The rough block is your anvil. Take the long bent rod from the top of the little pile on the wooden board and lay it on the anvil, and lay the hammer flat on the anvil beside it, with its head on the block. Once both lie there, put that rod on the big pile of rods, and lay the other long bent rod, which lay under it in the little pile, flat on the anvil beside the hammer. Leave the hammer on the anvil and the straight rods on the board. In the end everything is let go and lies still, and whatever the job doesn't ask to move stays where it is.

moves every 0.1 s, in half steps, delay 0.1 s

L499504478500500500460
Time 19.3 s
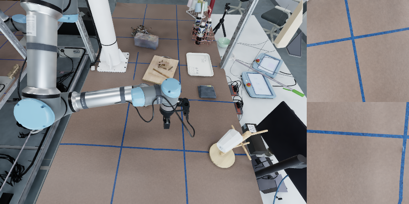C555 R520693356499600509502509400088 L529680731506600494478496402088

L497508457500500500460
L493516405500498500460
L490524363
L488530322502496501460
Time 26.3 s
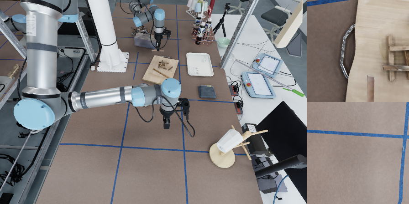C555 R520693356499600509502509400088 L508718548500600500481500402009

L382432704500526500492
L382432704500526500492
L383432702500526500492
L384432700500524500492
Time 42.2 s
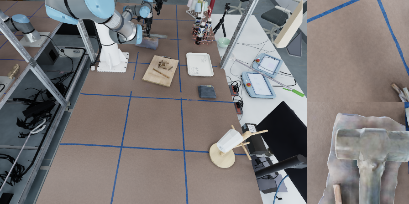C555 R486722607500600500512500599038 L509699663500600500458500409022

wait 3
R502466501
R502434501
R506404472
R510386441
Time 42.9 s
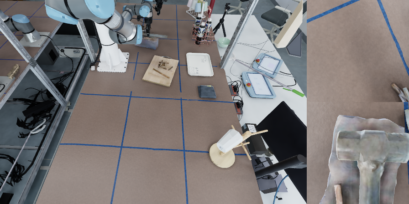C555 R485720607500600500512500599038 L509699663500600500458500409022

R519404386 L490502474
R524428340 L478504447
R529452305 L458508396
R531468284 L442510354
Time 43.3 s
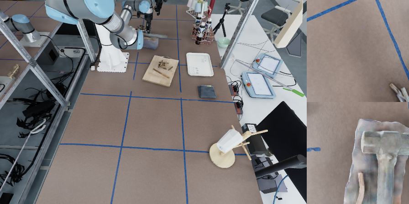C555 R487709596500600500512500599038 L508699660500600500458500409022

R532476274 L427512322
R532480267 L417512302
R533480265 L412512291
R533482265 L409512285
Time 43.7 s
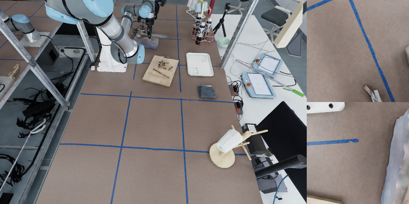C555 R491706570500600500512500599038 L500701641500600500458500409022

R533482265 L409512285
R532482267 L409512285
R532482267 L418510309
R532482267 L429508333
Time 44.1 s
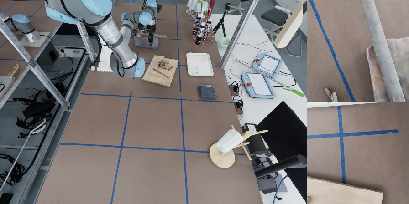C555 R495704542500600500512500599038 L489702615500600500457500409022

R532482267 L448506383
R532482267 L467502426
R532482267 L481502459
R531482269 L491502481
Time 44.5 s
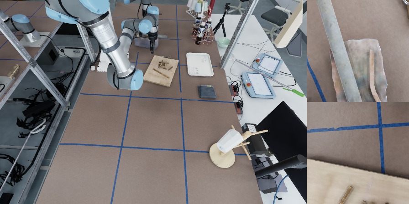C555 R499703514499600500512500599038 L482703600500600500457500409022

R532480272 L495502491
R532480272 L498500495
R531480275
R531482280
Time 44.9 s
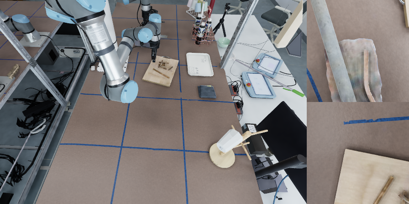C555 R503701486499600500512501599038 L482703598500600500457500409022

R526484311
R522486341
R514488393
R509490434
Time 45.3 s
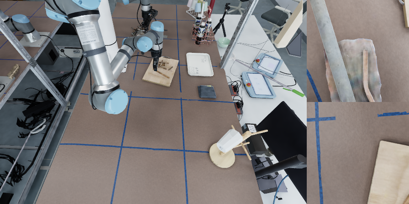C555 R506700462499600500512501599038 L481703598500600500458500409022

R506492466
R505494485
R502496495
R503496499
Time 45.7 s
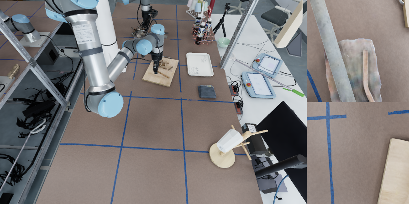C555 R506699456499600500512500599038 L482703598500600500458500409022

hold
hold
hold
hold
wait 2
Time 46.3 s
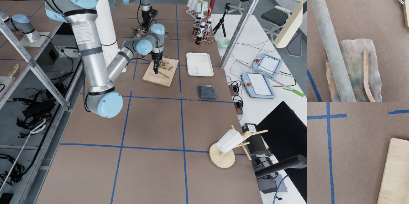C555 R507699456500600500512500599038 L482703598500600500458500409022

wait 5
L513526495
L529554489
L542580484
L550598480
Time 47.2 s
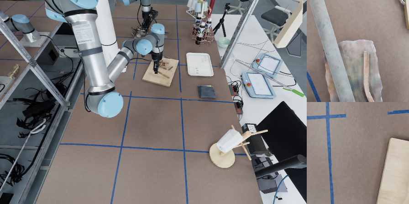C555 R507699456500600500512500599038 L483706597500600500458500409022

L540598483
L529594489
L518576493
L510558498
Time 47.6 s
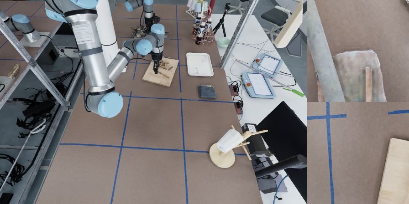C555 R507699456500600500512500599038 L488717595500600500458500409022

L503538497
L501524498
L500512500500502500478
L500506500500502500478
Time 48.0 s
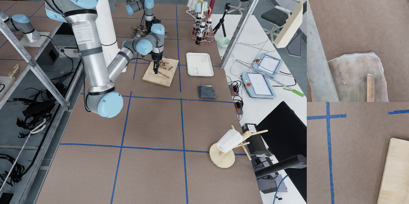C555 R507699456500600500512500599038 L489722595500600500457500409022

L500504500500502500478
hold
L500502500500500500490
L500502500500500500492
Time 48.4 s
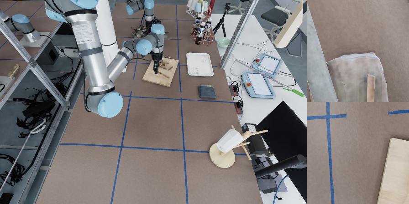C555 R507699456500600500512500599038 L489723595500600500457500410009

L500502500500500500492
L500468500500500500492
L500436500
L493406516500488500492
L486384531500476500492
L474404565500446500492
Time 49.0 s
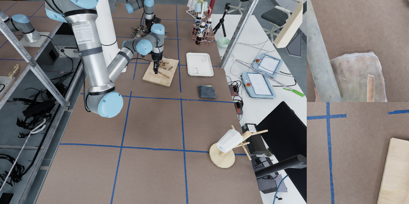C555 R507699456500600500512500599038 L488715595500600500459500409009

L461430594500418500492
L451456621500396500492
L445476635500382500492
L442486643500374500492
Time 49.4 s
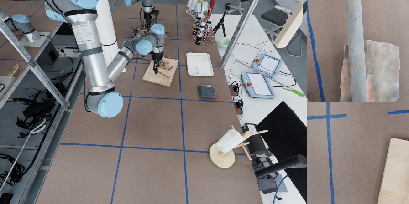C555 R507699456500600500512500599038 L484708605500600500486500401009

L438490647500372500492
L437494649500370500492
L437496649500370500492
L438510646500370500492
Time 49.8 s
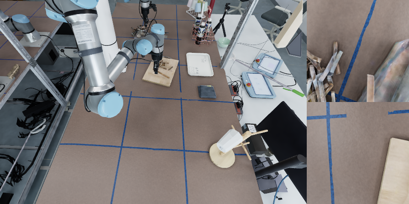C555 R507699456500600500512500599038 L477707623500600500538500407009

L440522642500370500492
L446540629500376500492
L450554618500382500492
L464546587500412500492
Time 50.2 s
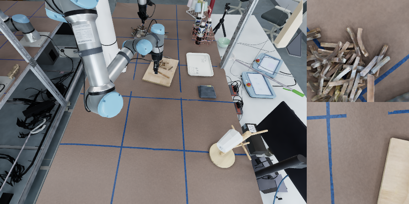C555 R507699456500600500512500599038 L470710639500600500580500440009

L475534557500442500492
L486520533500466500492
L493510516500484500492
L496504509500492500492
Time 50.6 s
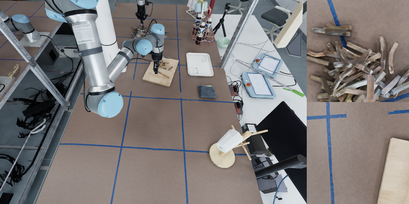C555 R507699456500600500512500599038 L467714647500600500594500465009

L498502505
hold
hold
hold
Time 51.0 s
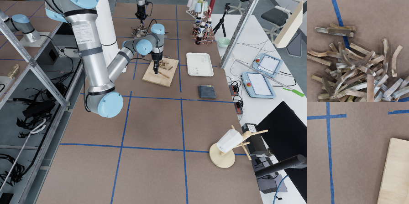C555 R507699456500600500512500599038 L466715648500600500595500468009

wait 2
L498512504500474500492
L494524508500446500492
L490538513500420500492
L488546519500402500492
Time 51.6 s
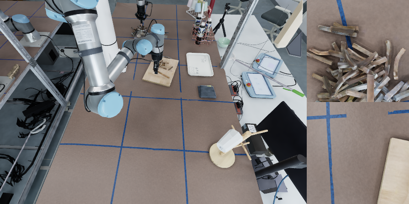C555 R507699456500600500512500599038 L466716649500600500597500477009

L486552518500402500492
L488556519500404500492
L490560513500430500492
L493564510500454500492
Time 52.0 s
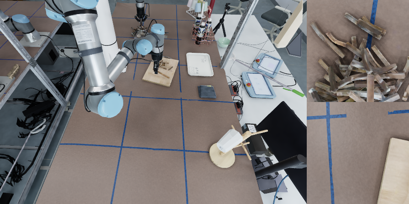C555 R507699456500600500512500599038 L464722651500600500599500516009

L496556505500474500492
L498546499500488500492
L499532497500494500514
L499520497500496500513
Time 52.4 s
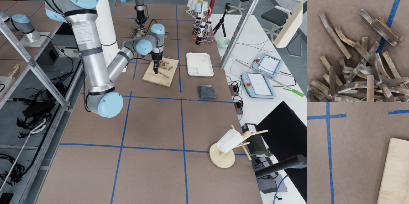C555 R507699456500600500512500599038 L464729652500600500595500531009

L499512497498498499513
L501506498498498499513
L501504498498500499508
hold
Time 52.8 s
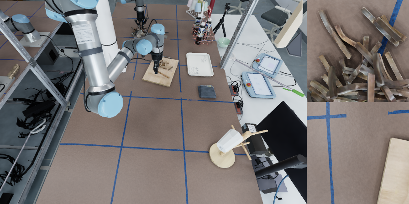C555 R507699456500600500512500599038 L464730652500600500595500531022

hold
hold
hold
hold
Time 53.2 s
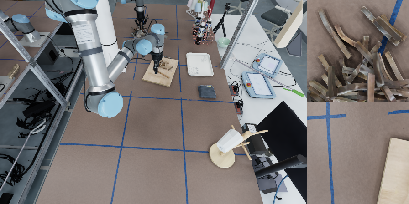C555 R507699456500600500512500599038 L464731652500600500595500531022

L502466496
L503432493
L516398459500504500500
L527376429502508501500
L544376384502514501500
L559384347500518500500
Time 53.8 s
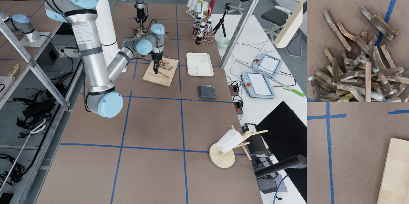C555 R507699456500600500512500599038 L465721648500600500595500530022

L571410319500522500500
L579432301500524500500
L582456289500524500500
L584472284500524500500
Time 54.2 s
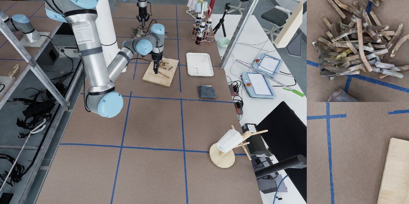C555 R507699456500600500512500599038 L473710627500600500598500522022

L586484280500524500500
L586490280500524500500
L586496278500524500500
L586502278500524500500
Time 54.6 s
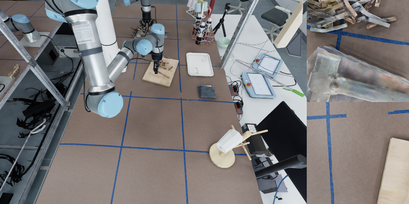C555 R507699456500600500512500599038 L483708601501600500599500512022

L586510278502524501500
L586518278502524501500
L586526278502524501500
L586530278500524500500
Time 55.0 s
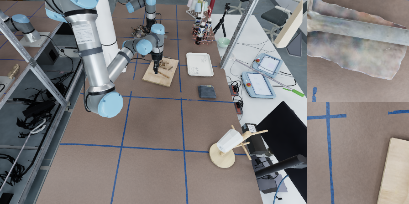C555 R507699456500600500512500599038 L494710574500600500600500501022

L586534280500524500500
L586536280500524500500
L585536282500524500500
L587538282500524500500
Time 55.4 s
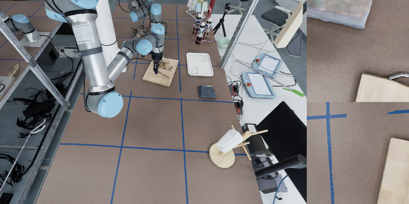C555 R507699456500600500512500599038 L504714547500600500600500491022

L576532306500522500500
L568528331500518500500
L547518383500512500500
L530510426500508500500
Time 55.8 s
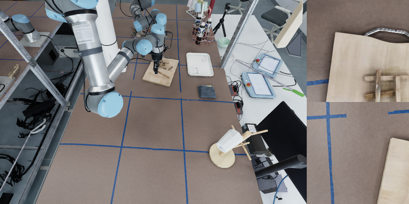C555 R507699456500600500512500599038 L513719524500600500598500482022

L518504460
L510502482
L506500492
L503498497
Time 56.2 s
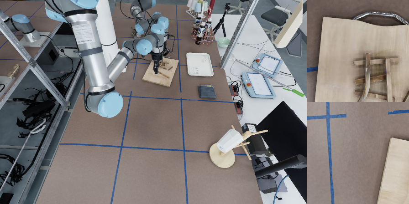C555 R507699456500600500512500599038 L516720517500600500598500480022

hold
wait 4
L502526516
L505552533
L507580544500502500500
